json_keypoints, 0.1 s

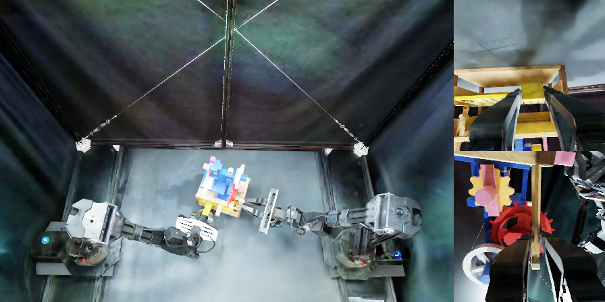R 126 -65 174, 31 94 -12, -94 29 -15, 8. L 125 64 49, 67 -22 -71, 31 95 0, 24. Camera -214 21 1231, 45 -3 -89, 0 -100 3
{"right": {"points": [88.8, -177.6, 188.8, 139.2, -68.6, 176.2, 113.1, -60.5, 172.1]}, "left": {"points": [44.3, 89.7, 134.6, 131.2, 84.5, 49.2, 117.8, 42.8, 49.3]}}

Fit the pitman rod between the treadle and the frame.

{"right": {"points": [89.2, -178.7, 188.4, 136.0, -68.5, 174.9, 117.1, -62.7, 172.0]}, "left": {"points": [44.4, 89.7, 134.7, 129.6, 79.0, 49.3, 119.6, 48.0, 49.4]}}
